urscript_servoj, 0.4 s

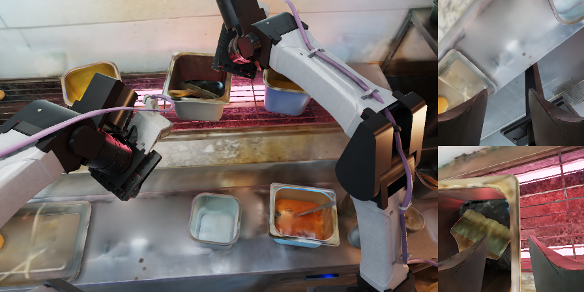R joints 30 122 121 -44 16 38, 499 -33 353, 73 10 -68, -14 -95 -28, 46. L joints -27 73 67 -64 1 15, 220 186 314, 30 -17 -94, -66 -74 -8, 47. Camera -63 19 850, 56 -3 -83, -5 -100 0
servoj([0.5221, 2.1330, 2.1188, -0.7686, 0.2779, 0.6694]) # right
rq_move(120) # right
servoj([-0.4734, 1.2688, 1.1723, -1.1223, 0.0140, 0.2689]) # left
rq_move(117) # left

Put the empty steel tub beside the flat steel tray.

servoj([0.4744, 2.0381, 2.1627, -0.9412, 0.2445, 0.6023]) # right
rq_move(119) # right
servoj([-0.8308, 1.3650, 0.9165, -0.8008, 0.0333, 0.5512]) # left
rq_move(118) # left
